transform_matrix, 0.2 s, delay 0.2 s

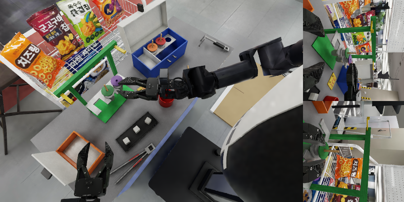R 503 35 142, 84 53 -8, 53 -84 7, 33. L 408 252 135, 65 -74 -17, -75 -66 0, 61. Camera 197 207 704, 26 -33 -91, -79 -62 0
right matrix: 0.032 0.535 0.844 0.503 0.106 -0.842 0.529 0.035 0.994 0.072 -0.083 0.142; gripper: 0.033
left matrix: 0.114 -0.747 0.654 0.408 -0.130 -0.664 -0.736 0.252 0.985 -0.001 -0.173 0.135; gripper: 0.061

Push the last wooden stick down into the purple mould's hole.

right matrix: 0.029 0.722 0.691 0.469 0.455 -0.625 0.634 -0.033 0.890 0.296 -0.347 0.134; gripper: 0.034
left matrix: 0.115 -0.747 0.654 0.409 -0.130 -0.664 -0.736 0.252 0.985 0.000 -0.173 0.135; gripper: 0.060
